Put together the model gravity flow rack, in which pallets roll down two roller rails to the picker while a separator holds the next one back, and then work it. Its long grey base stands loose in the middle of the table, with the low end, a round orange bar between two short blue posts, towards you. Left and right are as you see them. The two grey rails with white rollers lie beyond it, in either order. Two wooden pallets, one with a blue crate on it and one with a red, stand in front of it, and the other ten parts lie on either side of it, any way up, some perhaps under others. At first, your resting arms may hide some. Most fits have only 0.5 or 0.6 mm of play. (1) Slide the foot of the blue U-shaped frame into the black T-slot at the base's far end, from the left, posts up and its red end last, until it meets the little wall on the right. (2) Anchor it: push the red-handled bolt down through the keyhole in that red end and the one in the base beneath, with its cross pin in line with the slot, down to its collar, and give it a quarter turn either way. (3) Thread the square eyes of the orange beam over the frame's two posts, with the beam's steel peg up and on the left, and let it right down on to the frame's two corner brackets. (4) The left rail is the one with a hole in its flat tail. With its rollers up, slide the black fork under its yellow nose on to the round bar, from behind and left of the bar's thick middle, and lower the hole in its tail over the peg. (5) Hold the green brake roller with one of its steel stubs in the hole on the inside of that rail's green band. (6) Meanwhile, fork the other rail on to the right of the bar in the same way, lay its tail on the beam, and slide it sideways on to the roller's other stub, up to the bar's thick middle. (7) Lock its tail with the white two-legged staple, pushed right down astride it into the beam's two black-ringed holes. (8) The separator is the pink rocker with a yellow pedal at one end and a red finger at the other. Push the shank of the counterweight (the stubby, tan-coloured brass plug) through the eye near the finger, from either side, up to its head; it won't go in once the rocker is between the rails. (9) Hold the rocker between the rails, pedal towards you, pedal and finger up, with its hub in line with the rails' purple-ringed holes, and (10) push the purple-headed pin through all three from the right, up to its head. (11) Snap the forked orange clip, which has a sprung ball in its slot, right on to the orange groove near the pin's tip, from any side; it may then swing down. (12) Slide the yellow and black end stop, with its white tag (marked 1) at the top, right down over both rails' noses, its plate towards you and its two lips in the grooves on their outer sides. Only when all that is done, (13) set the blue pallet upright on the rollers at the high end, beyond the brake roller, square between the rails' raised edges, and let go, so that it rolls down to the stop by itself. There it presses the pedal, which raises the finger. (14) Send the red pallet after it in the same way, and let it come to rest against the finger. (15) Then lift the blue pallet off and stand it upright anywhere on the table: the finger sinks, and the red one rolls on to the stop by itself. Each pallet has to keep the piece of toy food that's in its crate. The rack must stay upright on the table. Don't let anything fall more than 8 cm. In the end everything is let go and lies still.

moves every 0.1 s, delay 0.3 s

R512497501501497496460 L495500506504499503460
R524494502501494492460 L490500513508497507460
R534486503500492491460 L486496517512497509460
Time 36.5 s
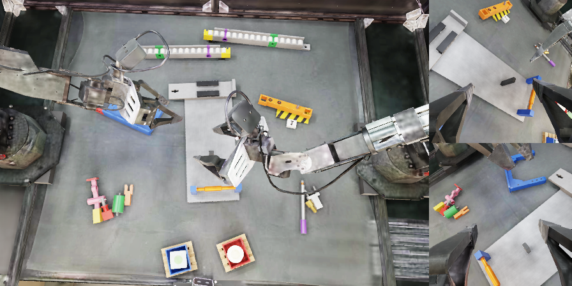C573 R491657296419551530547525584074 L477656314581558507545446429073

R538483503499491490465 L485492518513497510465
R534484502498492491478 L488488516511497508478
R534486501497493491493 L487485512511500508493
R537487501497493490500 L486481509512503509500
R534487501497494491500 L487482506510503508500
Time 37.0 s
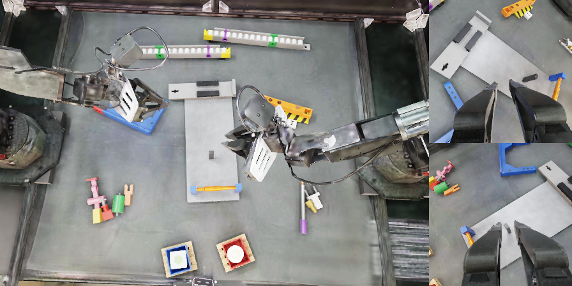C573 R503655298425561523539513591009 L470657320572567519555463425009

R535488501496494490500 L486482501508505509500
R537488500497492489500 L484481496507508510500
R533488500497493490500 L485482495505508509500
R534488500498493490500 L485483491503509508500
R535487501499492489500 L485483488502511508500
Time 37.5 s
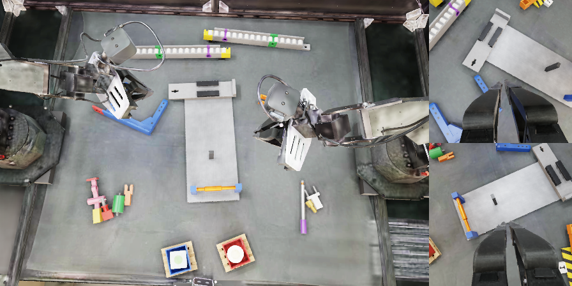C573 R519650299434574514528506596002 L462653323561574528555485418003

R531485501499493491500 L487484488502510507500
R530483501499493492500 L486484486501511507500
R532482501500491491500 L484484483500514508500
R527483500499493492500 L487485485500512506500
R524484501499494493500 L485485482499514506500
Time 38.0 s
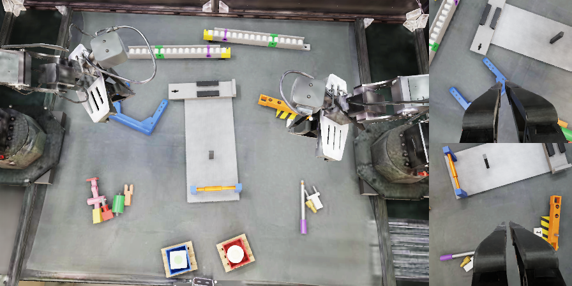C573 R536647300448585507515501599002 L454649320553582523543498410003

R521485501500494494500 L484484480499516506500
R513487500500496496500 L489485484499513504500
R503490499 L492487485498511502500
R497492498 L492488486498511502500
R495492499 L493488487498510502500
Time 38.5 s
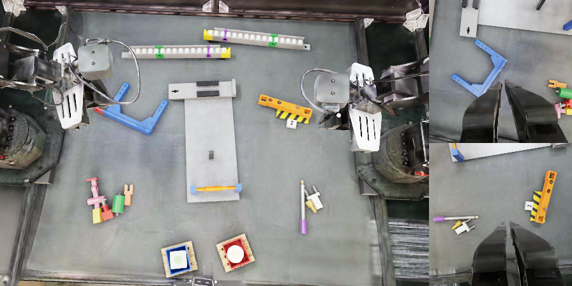C573 R549643301461592503504499600002 L445645313545588513522503402003

R495493499499500503500 L494489488498508501500
R494493499499500503500 L498490491499506500500
R494493499 L499491492499506499500
R496495499 L499491493499506499500
R497497499 L498490493499505499500
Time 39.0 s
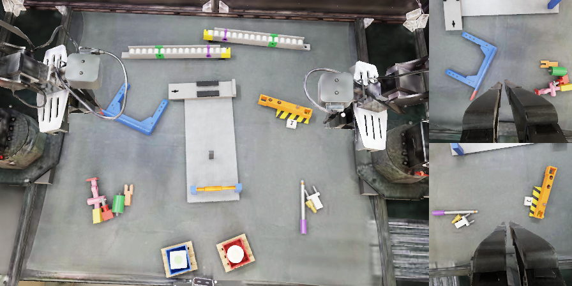C573 R551642301463593502503499600002 L440643308541591505508502400003

R498499499 L498491493499505500500
L498491493499506500500
L500492495499504500500
L502493496
L504493498
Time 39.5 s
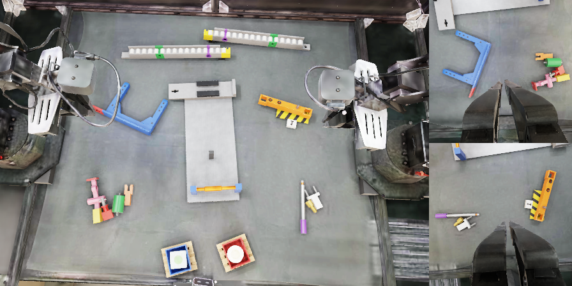C573 R549641301461592501503500600002 L438642305540592501500501400003

L504494498
L504494498
L504495498
L503496499
L502497500
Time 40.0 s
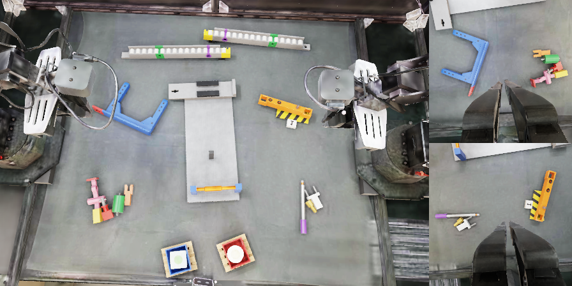C573 R549641301461592501503500600002 L437641304539592500498501400003

hold
hold
hold
hold
L499506506498496503533
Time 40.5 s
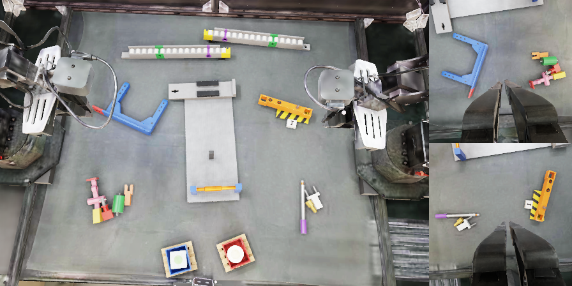C573 R549641301461592501503500600002 L438639304540592499497500400003

L499512510496492505533
L499518517495487509521
L497523520493484511500
L496525522492482513500
L496526522492481513500
L496525522492481513500
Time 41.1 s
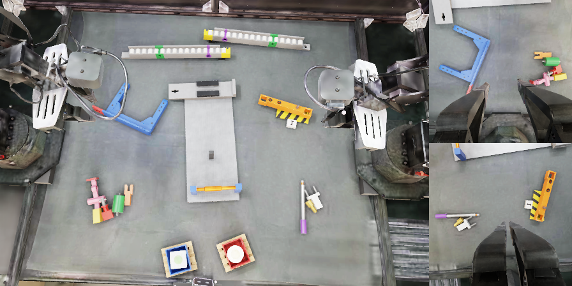C573 R549641301461592501503500600002 L439642307536593499504497400035

L497524522492482512500
L497523522492482512500
L497523521492481512500
L496523521492481513500
L496523521492482512500
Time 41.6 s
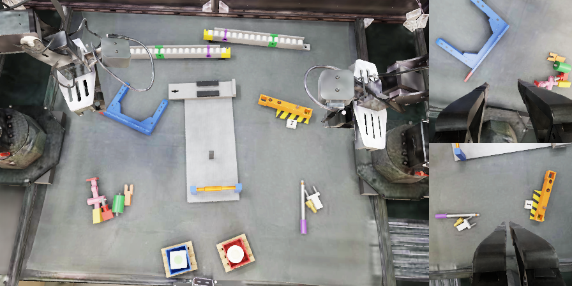C573 R549641301461592501503500600002 L438654316517598495531490406035

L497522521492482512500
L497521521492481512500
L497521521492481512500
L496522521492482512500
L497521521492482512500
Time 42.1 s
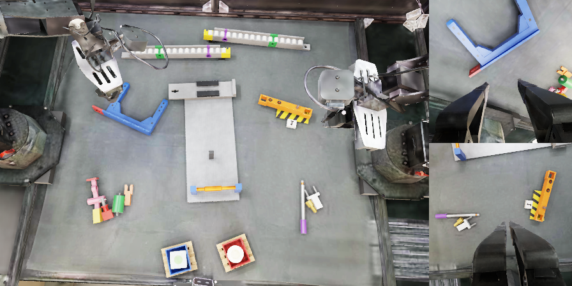C573 R549641301461592501503500600002 L437665326500599485557488419035

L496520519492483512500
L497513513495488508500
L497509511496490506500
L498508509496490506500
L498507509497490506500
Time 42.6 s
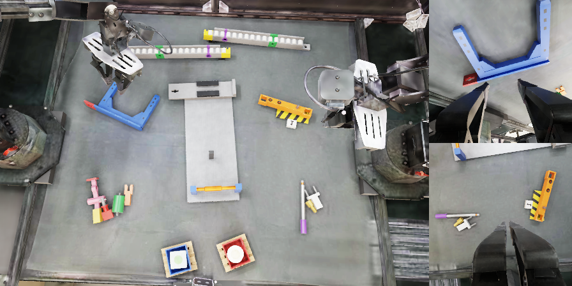C573 R549641301461592501503500600002 L437675335487595472578493438035

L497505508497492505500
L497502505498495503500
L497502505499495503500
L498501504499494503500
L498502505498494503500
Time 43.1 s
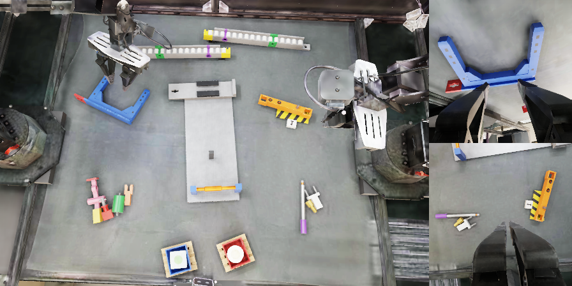C573 R549641301461592501503500600002 L436681340482592464586497450035

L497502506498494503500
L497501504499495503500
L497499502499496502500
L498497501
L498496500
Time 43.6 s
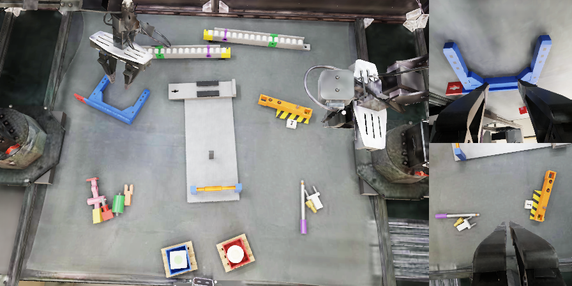C573 R549641301461592501503500600002 L436683342481590461590500455035

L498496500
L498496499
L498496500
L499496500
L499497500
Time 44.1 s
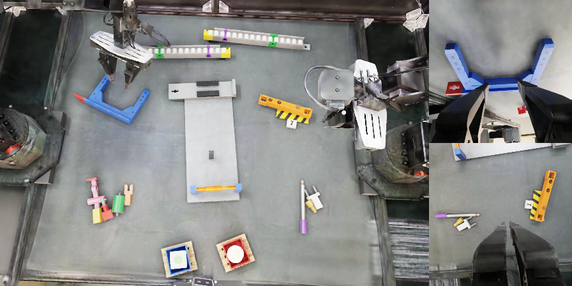C573 R549641301461592501503500600002 L436684342480589460590501457035

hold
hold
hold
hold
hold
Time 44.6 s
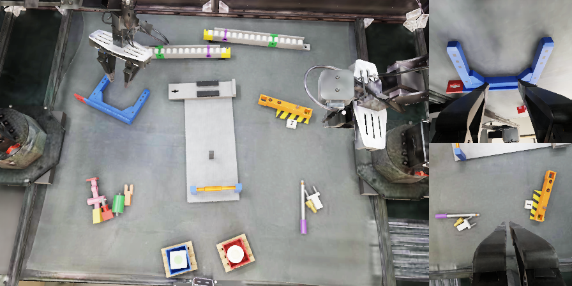C573 R549641301461592501503500600002 L436683343481590460591501458035

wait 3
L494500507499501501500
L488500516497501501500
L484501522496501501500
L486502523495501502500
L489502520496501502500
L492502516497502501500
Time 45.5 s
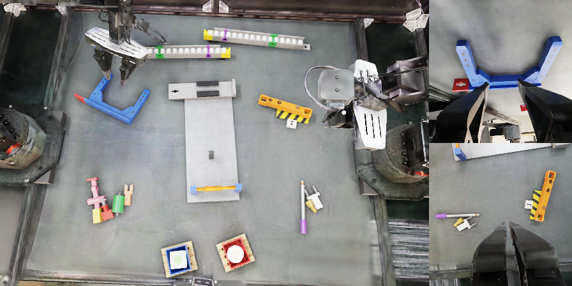C573 R549641301461592501503500600002 L433682345480588458591501458035

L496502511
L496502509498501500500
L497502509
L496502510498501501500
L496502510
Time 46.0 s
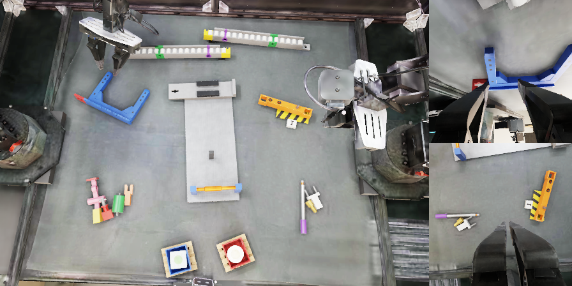C573 R549641301461592501503500600002 L428683351478586454591501458035

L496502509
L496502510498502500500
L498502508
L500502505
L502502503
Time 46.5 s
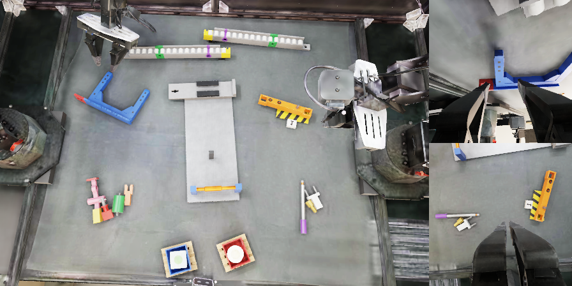C573 R549641301461592501503500600002 L426683354477584452591501458035

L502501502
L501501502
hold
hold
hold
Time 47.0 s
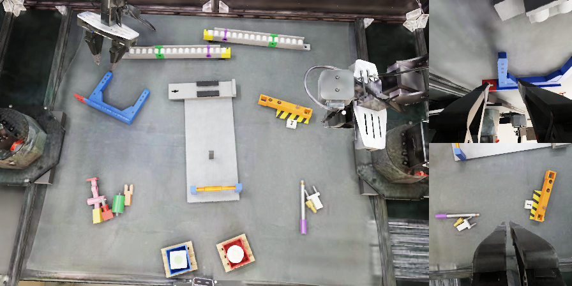C573 R549641301461592501503500600002 L425683355476584451590501457035

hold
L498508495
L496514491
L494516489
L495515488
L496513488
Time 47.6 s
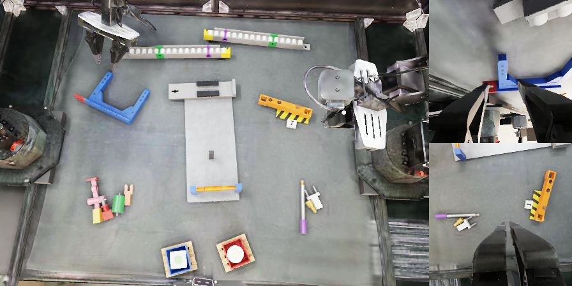C573 R549641301461592501503500600002 L425684356476584452590500457035

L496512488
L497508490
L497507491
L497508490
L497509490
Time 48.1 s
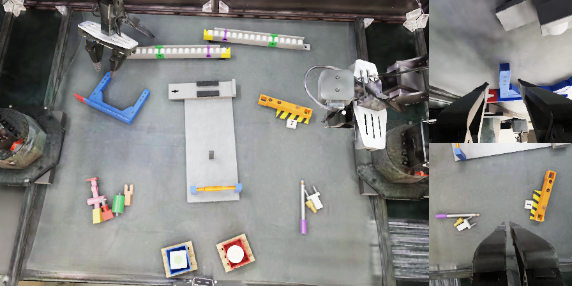C573 R549641301461592501503500600002 L424689353477585452590500457035

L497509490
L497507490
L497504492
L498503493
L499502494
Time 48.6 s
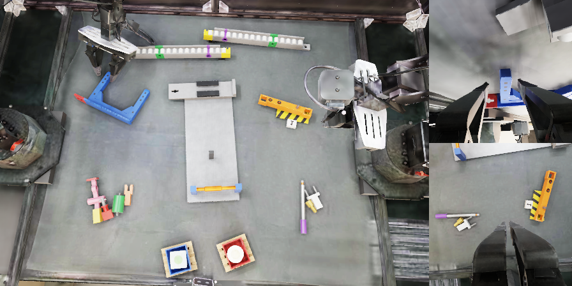C573 R549641301461592501503500600002 L423692352477585452590500457035

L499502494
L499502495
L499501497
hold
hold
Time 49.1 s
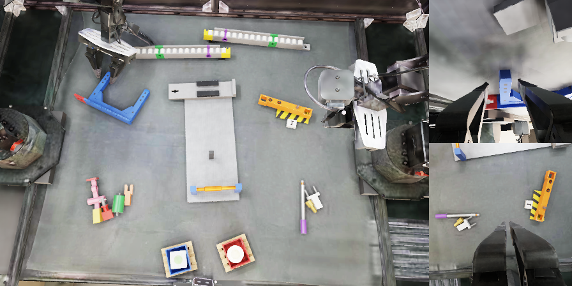C573 R549641301461592501503500600002 L423693350476584451590500457035

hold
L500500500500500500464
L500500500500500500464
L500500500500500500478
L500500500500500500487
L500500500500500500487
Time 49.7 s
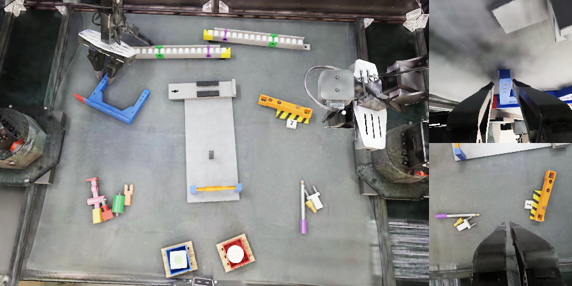C573 R549641301461592501503500600002 L423693350476584451590500456022

L500500500500500500487
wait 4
L500491500
L500482500
L500475500
L502471502
L502479504
L503488505
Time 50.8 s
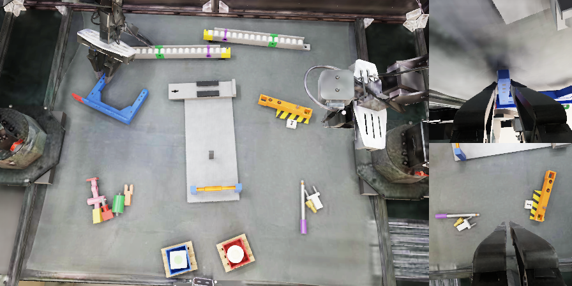C573 R549641301461592501503500600002 L422692349475583450590500456014

L504493505
L504494505
L503494505
L504495505
L503496504
L502497503
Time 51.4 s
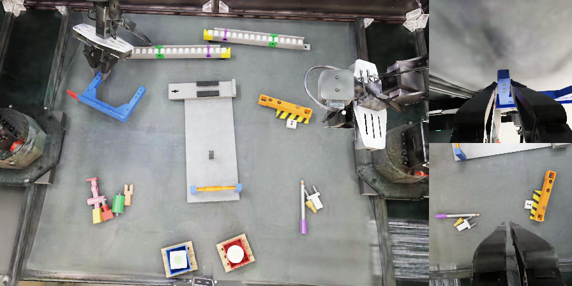C573 R549641301461592501503500600002 L422686349475583449590500456014

L501499501
hold
hold
hold
R488506505500502502496 L503496499505499499490
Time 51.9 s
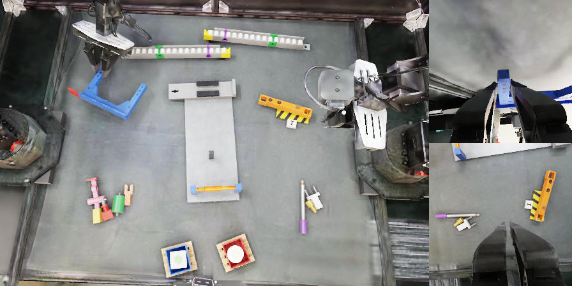C573 R549641301461592501503500600002 L423685350476584451590500456014

R475513512500504504500 L506493498509498498490
R479511511500504504500 L504495497508499499490
R479515514500505504500 L503496496508499499490
R476520516501506504500 L503495495510497499490
R471523521501507505500 L506493495512497498490
R481517516500505503500 L503496495508499499490
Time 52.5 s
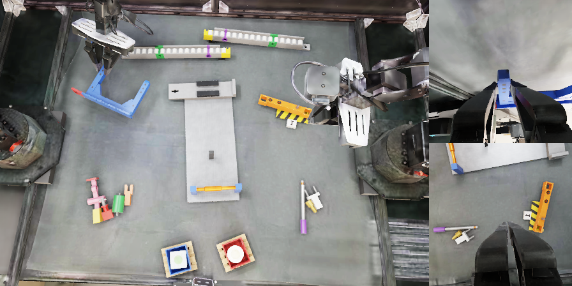C573 R542643303456590503506500600000 L425682350479589459591502458014

R483518517500506504500 L503496496508499499490
R480522520501507505500 L503495496510497499490
R476525524501508506500 L505493496512497498490
R485519519501506504500 L503497496508499499490
R487519520501506504500 L503497496508499500490
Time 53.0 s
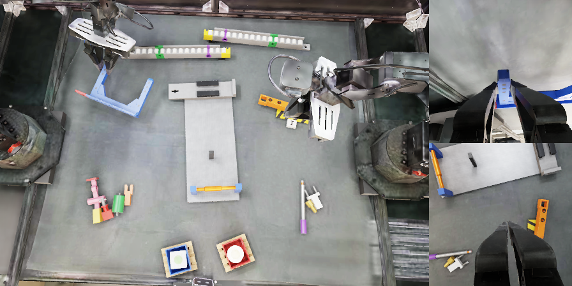C573 R532650310450586507514500599000 L428678349483595473593505463014

R486523524501507505500 L503496497511497500490
R483527529501509506500 L505494496513497499490
R490519521501507505500 L503497498509499499490
R493520522501507505500 L503497498508499499490
R493523526501507506500 L503497498510498499490
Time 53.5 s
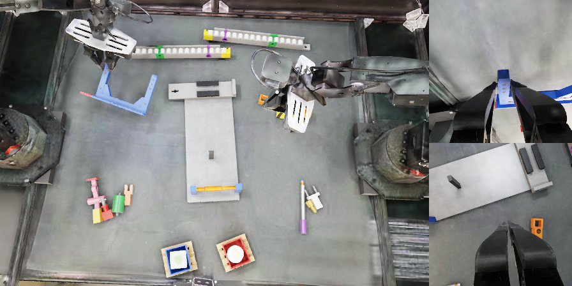C573 R523659319444582513522499598000 L431674348487599489595508469014

R492528532502509507500 L505495497512498499490
R496520525502507505500 L503498497509499500490
R501521523502507505500 L503498498509499500490
R503525525502508506500 L504496499511498500490
R504529531502509507500 L506495498513498499490
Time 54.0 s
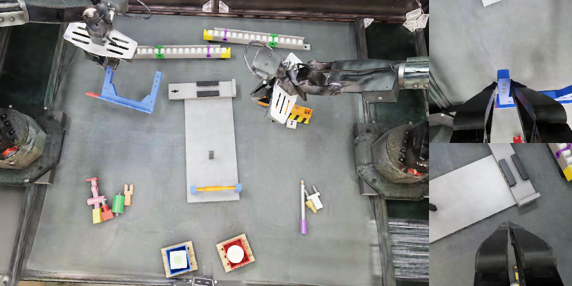C573 R518668330439576521532499595000 L434670347492600505596509474014

R504521523501507505500 L503498499509499500490
R504523519502505504500 L504497499511499500490
R504530517502505504500 L505494499515497499490
R505526514502504504500 L506496498512499500490
R499519510501503502500 L508497498514499500490
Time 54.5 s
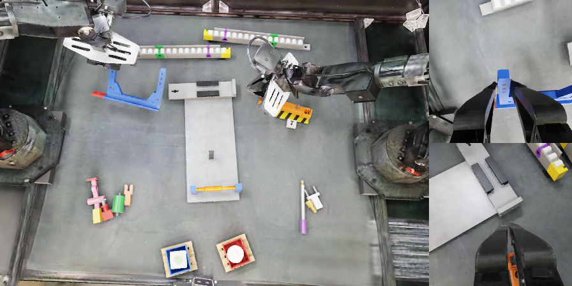C573 R517677339435570529541500591000 L437667346494598519597510479014

R492515506501500501500 L508497500518497499490
R493509503 L510498498521497499490
R495501503 L511500497521498499490
R498497502 L510503498522497500490
R498495502 L509505499522497501490
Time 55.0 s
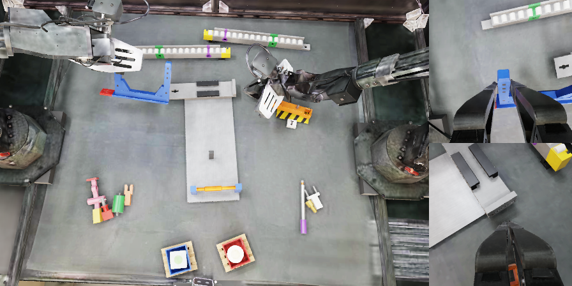C573 R516689343434568533544500590000 L441662344497591542599508490014

R498495502 L510506499522497501490
R499495502 L510507500523497502490
R499495502 L509510500521497502490
R499496502 L507511500519498502490
R500496502 L506511501515499502490
